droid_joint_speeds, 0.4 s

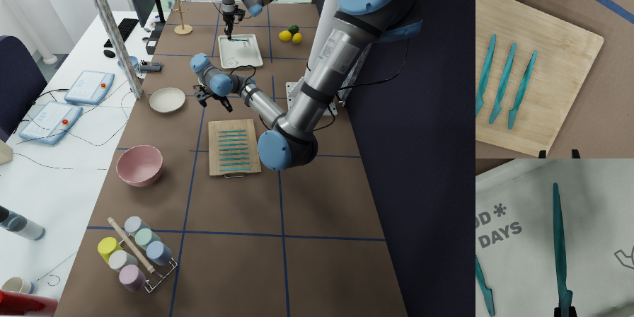R joints 54 -84 102 -78 124 -120, 482 -479 93, 0 -1 -100, 24 97 -1, 10. L joints -46 -121 -94 -87 -142 -79, 448 216 126, -32 -17 -93, 46 -89 0, 27. Camera 375 1115 994, 2 -57 -82, -100 -3 0

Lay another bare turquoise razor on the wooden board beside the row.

[-0.26, 0.26, 0.06, -0.19, -0.14, 0.95, 1.00, 0.23, -0.04, -0.02, -0.63, 0.36, -1.50, 0.69]
